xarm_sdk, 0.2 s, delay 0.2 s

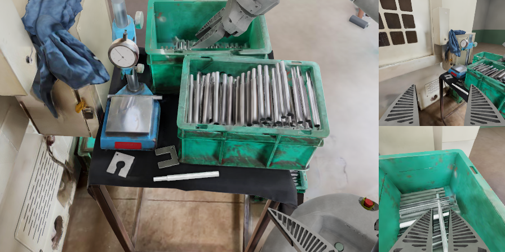R 735 -99 73, 55 26 -79, 44 -90 0, 35. L 324 306 228, 93 1 -37, 1 -100 0, 119. Camera 298 469 765, 35 -42 -84, -77 -64 0
right.set_servo_cartesian([735.4, -99.1, 72.8, 179.7, -37.4, 26.0])
right.set_gripper_position(249)
left.set_servo_cartesian([324.0, 305.9, 227.6, -180.0, -68.5, 0.5])
left.set_gripper_position(841)

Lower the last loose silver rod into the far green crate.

right.set_servo_cartesian([736.9, -97.3, 75.9, 180.3, -37.7, 25.7])
right.set_gripper_position(253)
left.set_servo_cartesian([324.0, 305.7, 227.5, -179.9, -68.5, 0.5])
